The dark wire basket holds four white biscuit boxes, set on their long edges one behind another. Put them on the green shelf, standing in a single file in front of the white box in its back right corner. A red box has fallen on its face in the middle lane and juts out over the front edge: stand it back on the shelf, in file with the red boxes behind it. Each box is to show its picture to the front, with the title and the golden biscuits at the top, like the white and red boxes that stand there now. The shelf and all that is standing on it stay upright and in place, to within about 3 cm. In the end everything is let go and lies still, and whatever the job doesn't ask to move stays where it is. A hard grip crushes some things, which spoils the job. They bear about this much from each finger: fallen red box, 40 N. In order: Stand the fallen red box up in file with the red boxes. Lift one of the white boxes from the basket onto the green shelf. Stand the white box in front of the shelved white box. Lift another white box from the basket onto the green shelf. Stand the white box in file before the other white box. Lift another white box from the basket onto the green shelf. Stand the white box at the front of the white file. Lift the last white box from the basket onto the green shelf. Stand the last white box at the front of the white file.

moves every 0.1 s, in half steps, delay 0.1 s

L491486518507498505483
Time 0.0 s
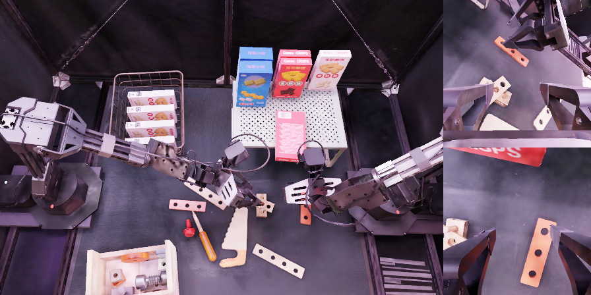C563 R560718331485586549598507517057 L527707318584553492475552582057

L480472535514494509483
L472448558526490510490
L475446548520496510500
L465440557520496516500
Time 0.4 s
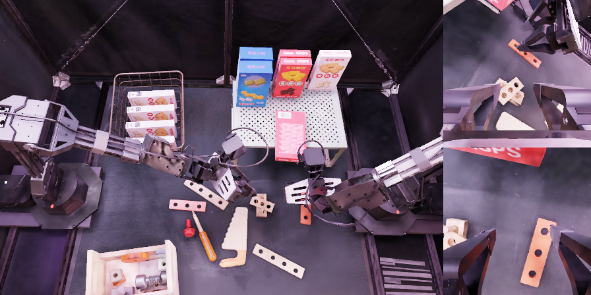C563 R560718331485586549598507517057 L524704325581559501468542585041

L458438559514494520500
L454428560510490519500
L459434553513492516500
L454442547517498517500
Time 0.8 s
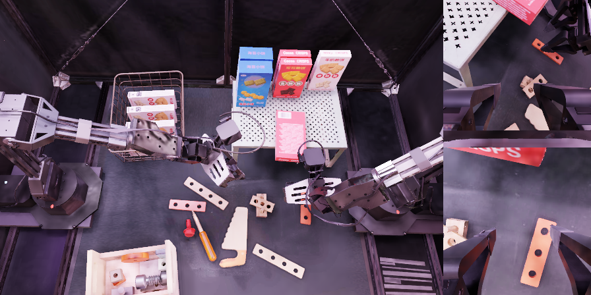C563 R560718331485586549598507517057 L514697336570571511460526588041

L449446545518500520500
L450448543514500518500
L444452541514500520500
L439458537511502521500
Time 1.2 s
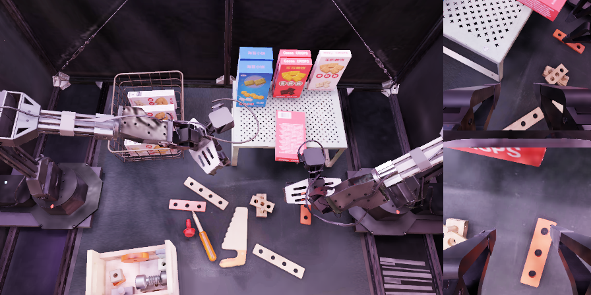C563 R560718331485586549598507517057 L504693343560578517458513590041

L444462530509502521500
L439466526507504522500
L431472525506506524500
L436472521505506521500
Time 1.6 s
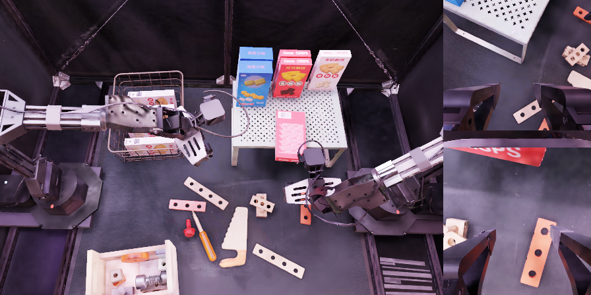C563 R560718331485586549598507517057 L490689349545587520460500592041

L433482513502508522500
L428486509501510526500
L433490507500508523500
L428500503497510525500
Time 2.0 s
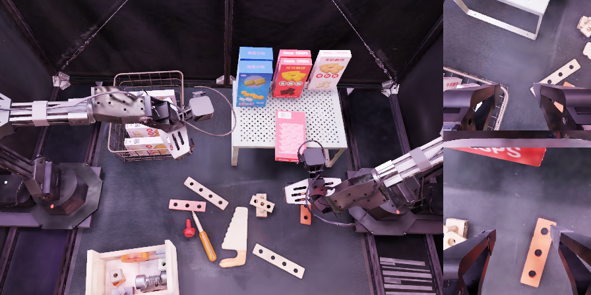C563 R560718331485586549598507517057 L478687351532593519465493594041

L422506496495512526500
L427510494493512523500
L427514489492512522500
L425518484489516524500
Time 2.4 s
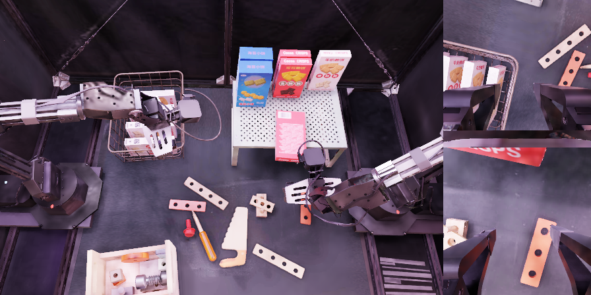C563 R560718331485586549598507517057 L466689350521597514473492596041

L431518485490514522500
L439518486491512518500
L447518482490512515500
L454518485491512514500
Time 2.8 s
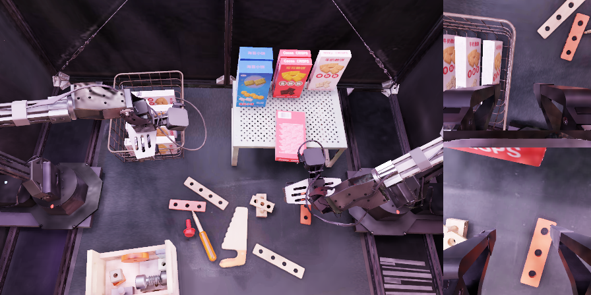C563 R560718331485586549598507517057 L455692348510599508483494598041

L462516488491508512500
L470512489492506510500
L476510491495506509500
L481508493495506507500
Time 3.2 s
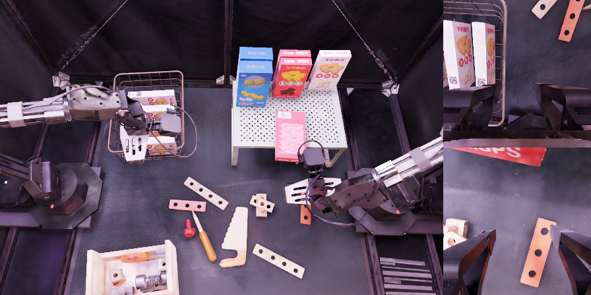C563 R560718331485586549598507517057 L448694345503600502489498599041

L484508492495506507500
L483508494496504505500
L484508492496504505500
L484508492496504505500
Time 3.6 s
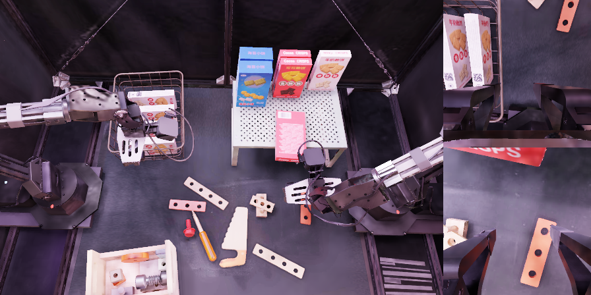C563 R560718331485586549598507517057 L445695344501600500492500600041

L488506493496502505500
L494504498
L497502497
L499502497
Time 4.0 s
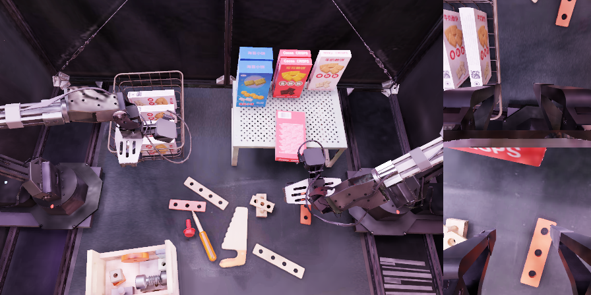C563 R560718331485586549598507517057 L444696344499600499493500600041

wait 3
R497492501509494488500
R495486502517486477500
R491478501524482471500
R488474498527480469500
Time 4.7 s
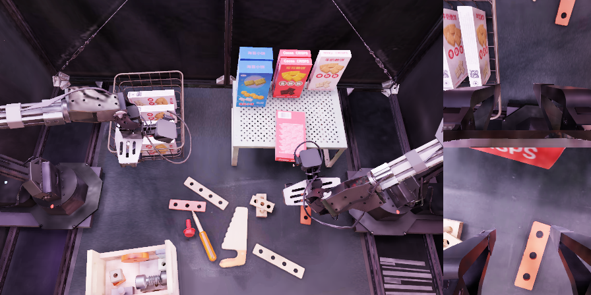C563 R560717332491584554597496522057 L444696344498600499493501600041

R487474499527482469500
R487474499525480469500
R485474499525480469500
R485474499526482471500
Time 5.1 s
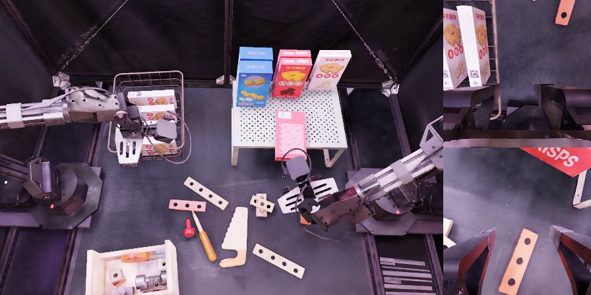C563 R559713332501574567590470532057 L444696344498600499493501600041

R485472499526482471500
R487474499526482471500
R487472501527480469500
R485472499527480469500
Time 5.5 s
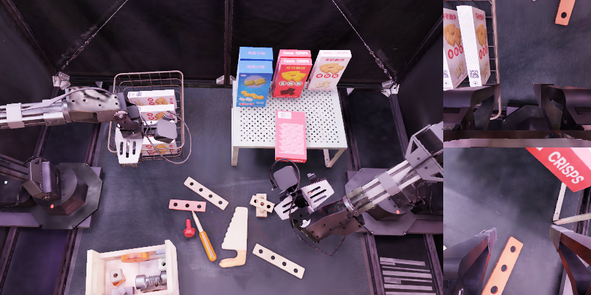C563 R558709333506562578577447536057 L444696344498600499493501600041

R485472499526482471500
R487472499526482471500
R487472499526480471500
R485472499526480471500
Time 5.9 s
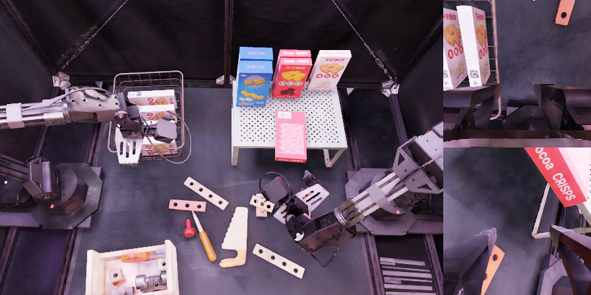C563 R556705333508550586562430535057 L444696344498600499493501600041

R486470497526480471500
R485470499526482471500
R486472497526480471500
R486472497525480473500
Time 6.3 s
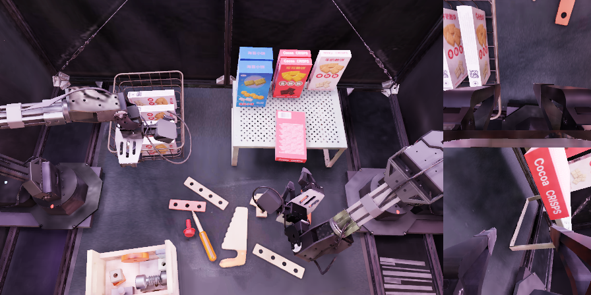C563 R554701334505534594542414529057 L444696344498600499493501600041

R486472497527480474500
R490472498528480472500
R493472502528480470500
R492472499527480469500
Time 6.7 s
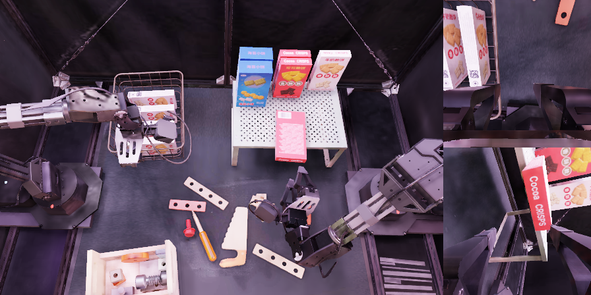C563 R552696334498518598519403518057 L444696344498600499493501600041

R491472501526482471500
R492474499525482473500
R496482499516488485500
R498488499508494495500
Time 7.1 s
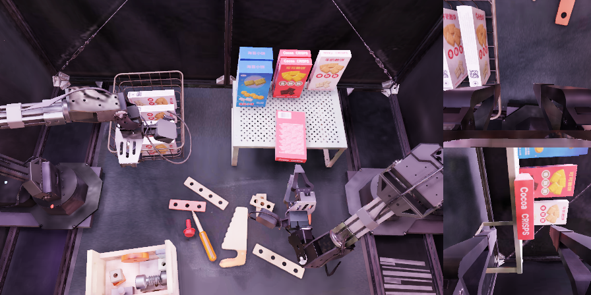C563 R550693334490507599502400507057 L444696344498600499493501600041

R501494498
R503494499
R501496498
R501496498
R500496500
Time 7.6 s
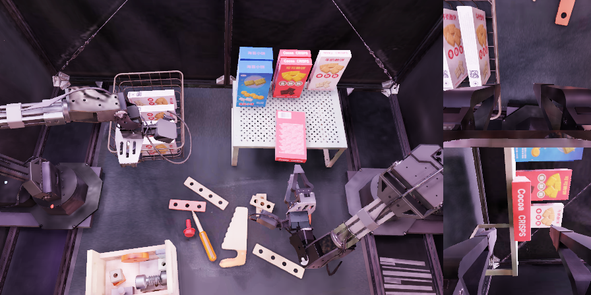C563 R550693334489505599500400505057 L444696344498600499493501600041

hold
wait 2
R500498511
R499498521
R499498521
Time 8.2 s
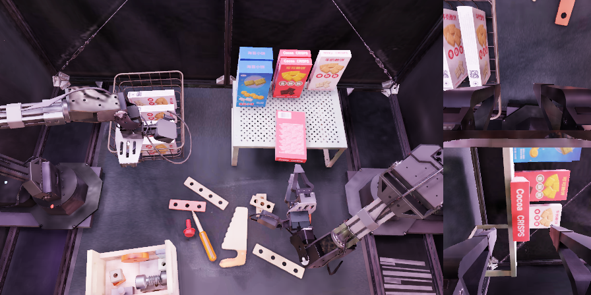C563 R550692334488503599500400503057 L444696344498600499493501600041

R499496525
R497496525
R499498525
R499498525499502502490
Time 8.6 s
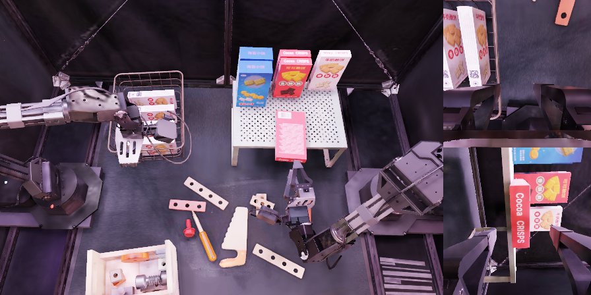C563 R549692338488503599500400503057 L444696344498600499493501600041

R500498523499502504490
R500498523499502502490
R499498521497502501495
R499498519
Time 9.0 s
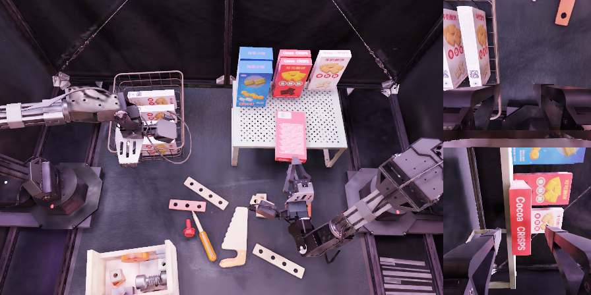C563 R549692340488503599500400503046 L444696344498600499493501600041

R500498517
R500498517
R500498517
R501498515
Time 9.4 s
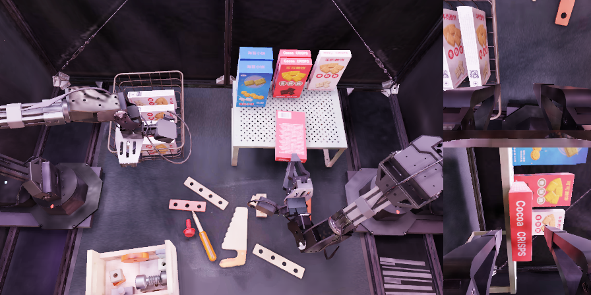C563 R549692343488503599500400503045 L444696344498600499493501600041

R501498515
R499498513
R499498513
R501498513
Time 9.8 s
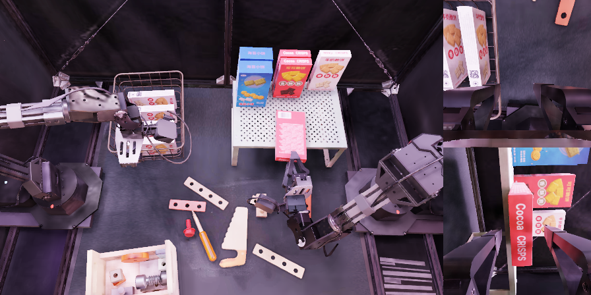C563 R549692344488503599500400503045 L444696344498600499493501600041

R501498515
R499498515
R499498515
R501498513
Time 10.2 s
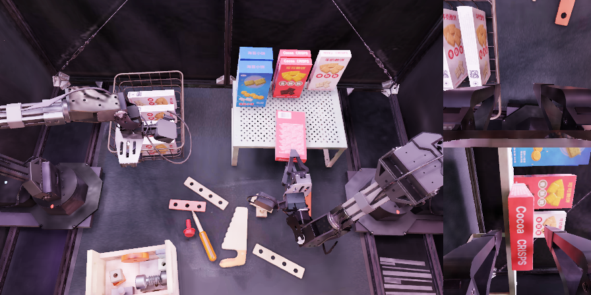C563 R549692346488503599500400503045 L444696344498600499493501600041

R501498513
R502498511
R501498509
R500498506
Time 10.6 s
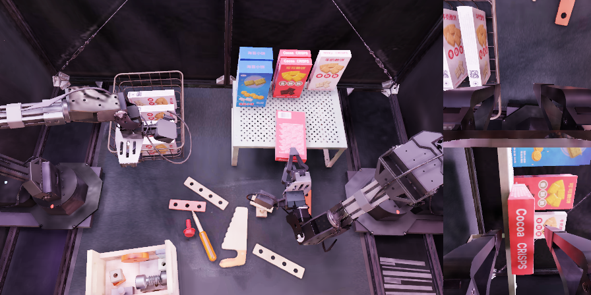C563 R549692347488503599500400503045 L444696344498600499493501600041

R502498507
R502498505
R500498504499502502490
R499498502499500502490
R500500500499500502481
